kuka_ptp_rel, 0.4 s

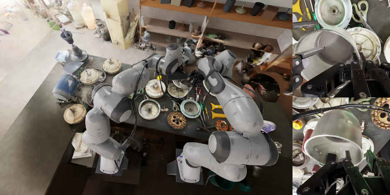R joints -5 -18 3 -127 25 110 -113, 473 -230 369, 5 39 -92, -97 -19 -14, 33. L joints -23 16 -18 -94 -10 123 -29, 520 -170 339, 5 -33 -94, 9 94 -32, 6. Camera -139 45 1180, 50 3 -87, 9 -100 2

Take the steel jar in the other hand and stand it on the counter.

R: PTP_REL {A1 -2.45, A2 -1.74, A3 -2.56, A4 4.15, A5 -2.29, A6 -6.93, A7 4.74}
R: GRIP(37.4)
L: PTP_REL {A1 2.49, A2 -3.93, A3 0.37, A4 -4.36, A5 -2.11, A6 -0.03, A7 3.02}
L: GRIP(0.0)
